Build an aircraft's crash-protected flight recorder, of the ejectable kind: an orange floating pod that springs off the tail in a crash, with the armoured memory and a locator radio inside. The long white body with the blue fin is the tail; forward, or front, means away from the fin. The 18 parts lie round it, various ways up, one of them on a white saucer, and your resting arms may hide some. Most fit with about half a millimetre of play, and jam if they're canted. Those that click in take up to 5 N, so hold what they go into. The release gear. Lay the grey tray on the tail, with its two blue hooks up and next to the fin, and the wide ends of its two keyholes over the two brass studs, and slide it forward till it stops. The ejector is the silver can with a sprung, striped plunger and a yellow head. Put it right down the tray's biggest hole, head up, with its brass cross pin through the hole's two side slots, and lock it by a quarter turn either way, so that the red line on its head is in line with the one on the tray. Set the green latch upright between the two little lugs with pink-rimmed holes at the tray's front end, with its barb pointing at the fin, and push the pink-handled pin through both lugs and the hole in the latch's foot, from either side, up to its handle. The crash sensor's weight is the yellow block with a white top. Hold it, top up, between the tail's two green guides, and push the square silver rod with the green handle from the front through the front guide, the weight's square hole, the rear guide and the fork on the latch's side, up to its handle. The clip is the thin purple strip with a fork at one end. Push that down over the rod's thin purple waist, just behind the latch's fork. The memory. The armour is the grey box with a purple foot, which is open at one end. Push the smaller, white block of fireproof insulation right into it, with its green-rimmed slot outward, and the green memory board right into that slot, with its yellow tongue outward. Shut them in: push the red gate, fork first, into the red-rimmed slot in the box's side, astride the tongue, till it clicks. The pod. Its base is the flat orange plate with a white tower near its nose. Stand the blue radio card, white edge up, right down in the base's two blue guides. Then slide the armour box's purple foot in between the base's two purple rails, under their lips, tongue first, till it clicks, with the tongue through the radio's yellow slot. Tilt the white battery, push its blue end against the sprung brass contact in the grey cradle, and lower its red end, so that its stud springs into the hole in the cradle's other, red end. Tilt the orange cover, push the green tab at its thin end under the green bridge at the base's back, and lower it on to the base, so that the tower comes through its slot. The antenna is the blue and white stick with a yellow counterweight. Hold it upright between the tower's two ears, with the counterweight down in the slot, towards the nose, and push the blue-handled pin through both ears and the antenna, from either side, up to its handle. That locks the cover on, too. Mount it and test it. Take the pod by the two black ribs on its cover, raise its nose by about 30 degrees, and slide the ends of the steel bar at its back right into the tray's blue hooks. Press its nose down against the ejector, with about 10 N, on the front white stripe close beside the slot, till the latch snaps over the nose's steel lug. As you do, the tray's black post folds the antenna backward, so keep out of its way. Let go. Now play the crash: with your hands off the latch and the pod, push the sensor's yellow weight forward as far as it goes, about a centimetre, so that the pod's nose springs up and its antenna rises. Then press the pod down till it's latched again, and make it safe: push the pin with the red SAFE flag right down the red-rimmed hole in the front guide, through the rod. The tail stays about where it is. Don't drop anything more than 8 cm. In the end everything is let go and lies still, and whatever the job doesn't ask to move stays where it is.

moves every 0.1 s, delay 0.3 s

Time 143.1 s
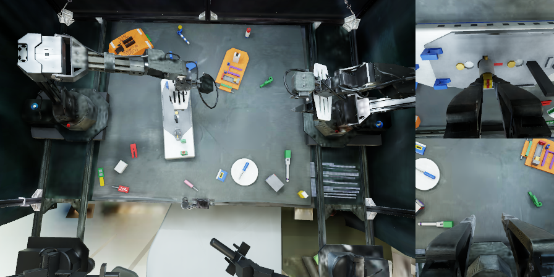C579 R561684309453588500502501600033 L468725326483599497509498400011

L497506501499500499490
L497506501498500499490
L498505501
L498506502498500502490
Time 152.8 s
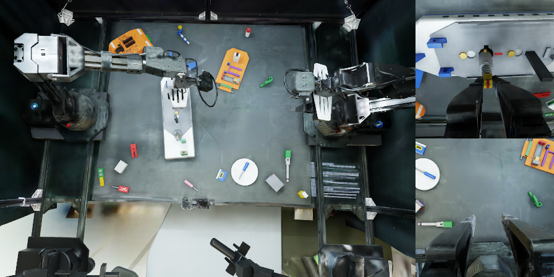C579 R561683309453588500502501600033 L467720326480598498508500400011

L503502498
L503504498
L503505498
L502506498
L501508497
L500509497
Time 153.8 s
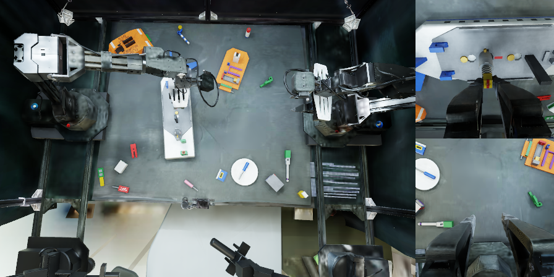C579 R561683309453588500502501600033 L469720327483598499508500400011

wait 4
L500501499
L500501498
L499500498499500501490
L498500498
L499500498
L499500498
hold
hold
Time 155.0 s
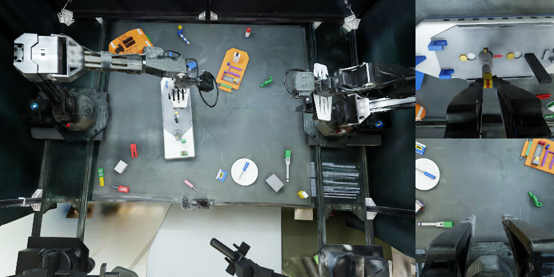C579 R561683309453588500502501600033 L468720326482598499508500400011

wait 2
L500499498
L499499498500500501490
L499499498
hold
L501500499
L502500500
hold
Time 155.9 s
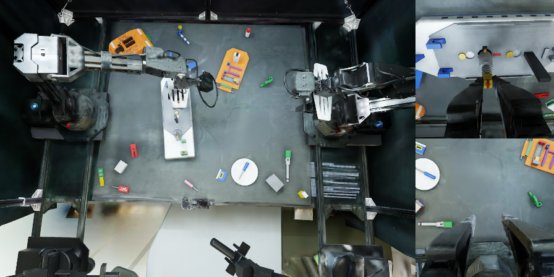C579 R561683309453588500502501600033 L468720326481598498508500400011

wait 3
L502500500
L504499500
L503499500
L502501500
L499503500
L499503499
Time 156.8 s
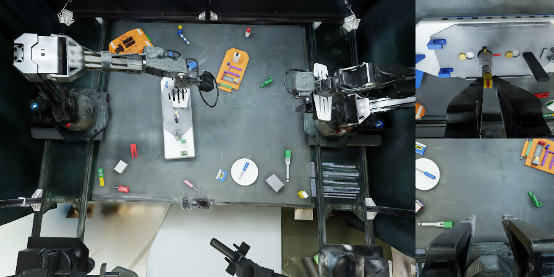C579 R561683309453588500502501600033 L468719326481598498508500400011

L499503499
L499503499
L499503500
L499503500
L498503500
L498503500
L498503500
L498503500
L498503500
L498502500
L498502500
L498502500
L498502500
L499502500
L499502500
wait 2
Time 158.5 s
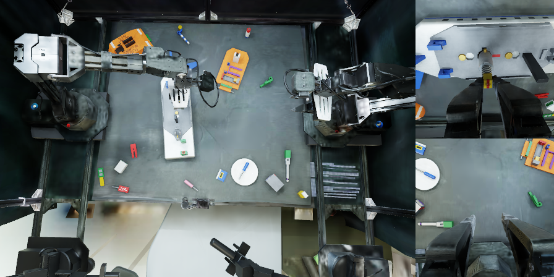C579 R561683309453588500502501600033 L468719326481598498508500400011

hold
L499501500
L499501500
L500502500
L500502501
L499502501
L499502501
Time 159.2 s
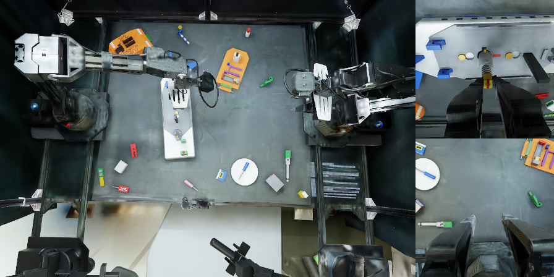C579 R561683309453588500502501600033 L468720326481598498508500400011

hold
L500502500
hold
L500502501
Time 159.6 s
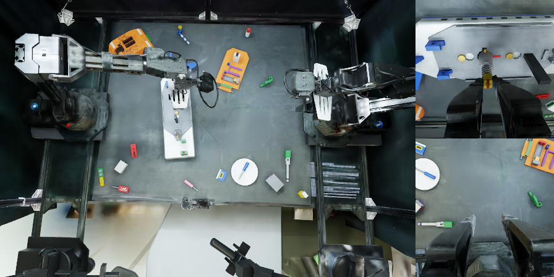C579 R561683309453588500502501600033 L468720326481598498508500400011

hold
L499501501
L500502500
hold
L500502500
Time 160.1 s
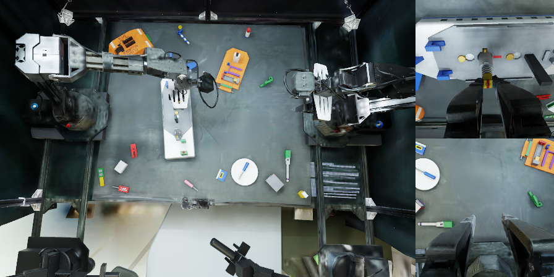C579 R561683309453588500502501600033 L468721326481598498508500400011

L501502500
L501504500
L501504500
L500505500
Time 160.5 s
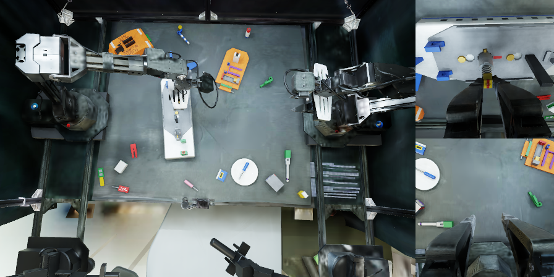C579 R561683309453588500502501600033 L468721326481598498508500400011

L500505500
L500504500
L500502500
hold
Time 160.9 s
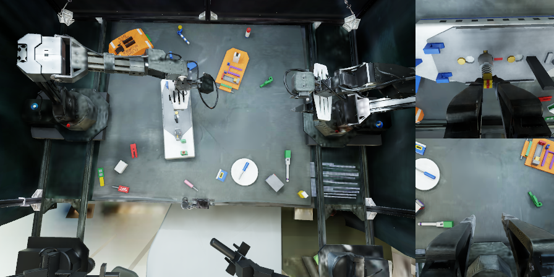C579 R561683309453588500502501600033 L468723326481598498508500400011

hold
L501503500
L501506500
L501508500
L501506500
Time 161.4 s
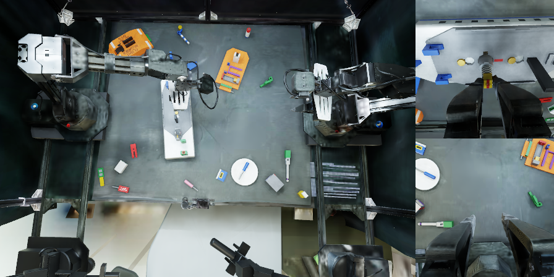C579 R561683309453588500502501600033 L468724326481598498508500400011

L501506499
L501506499
L501507500
L500507500
